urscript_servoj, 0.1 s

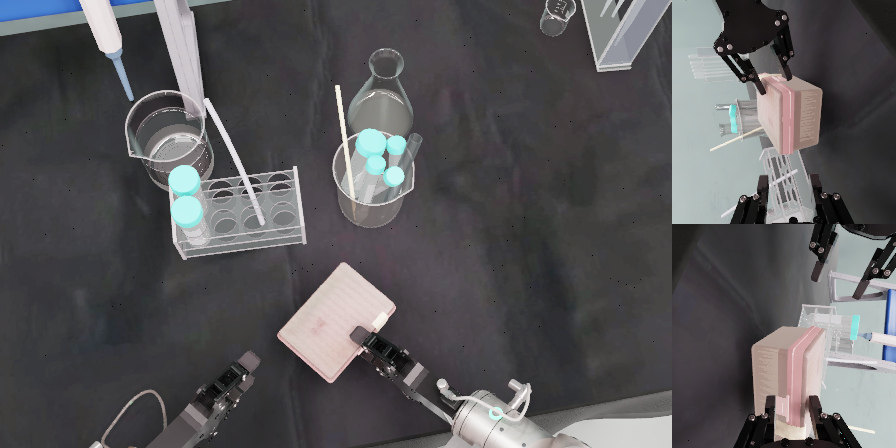R joints 0 61 -57 -125 -55 19 5, 334 -61 69, 70 60 -40, 31 25 92, 31. L joints 15 68 39 -127 52 4 2, 320 75 91, 61 -71 -35, -24 25 -94, 38. Camera 163 1 985, 33 -5 -94, -16 -99 0
servoj([-0.0030, 1.0597, -0.9909, -2.1842, -0.9534, 0.3364, 0.0791]) # right
rq_move(142) # right
servoj([0.2557, 1.1858, 0.6725, -2.2113, 0.9144, 0.0756, 0.0298]) # left
rq_move(117) # left

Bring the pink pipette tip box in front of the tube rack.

servoj([-0.0013, 1.0088, -1.0158, -2.1506, -0.9941, 0.3497, 0.0819]) # right
rq_move(255) # right
servoj([0.2675, 1.1536, 0.7070, -2.2159, 0.9723, 0.0980, 0.0184]) # left
rq_move(121) # left
